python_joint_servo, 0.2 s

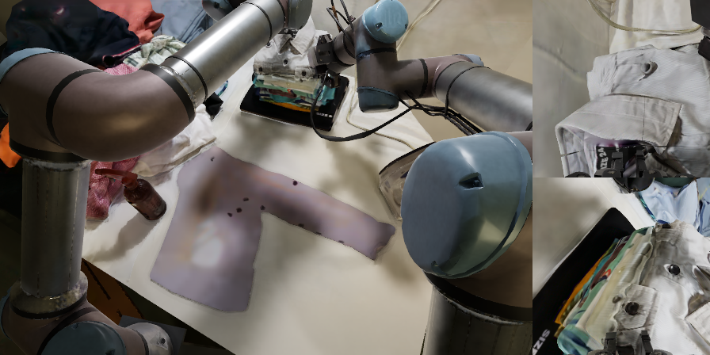R joints 103 -53 81 -153 -71 81, 765 46 188, 47 42 -78, 72 33 61, 21. L joints 70 -46 53 -121 -96 -94, 867 140 243, 36 -23 -90, -88 24 -41, 12. Camera 71 1 764, 49 18 -85, 19 -98 -9
right.servo_j([1.789, -0.927, 1.406, -2.669, -1.245, 1.409])
right.gripper.move(0.021)
left.servo_j([1.216, -0.810, 0.919, -2.109, -1.677, -1.640])
left.gripper.move(0.012)

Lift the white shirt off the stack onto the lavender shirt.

right.servo_j([1.790, -0.927, 1.408, -2.672, -1.246, 1.409])
right.gripper.move(0.000)
left.servo_j([1.216, -0.810, 0.918, -2.108, -1.679, -1.639])
left.gripper.move(0.000)
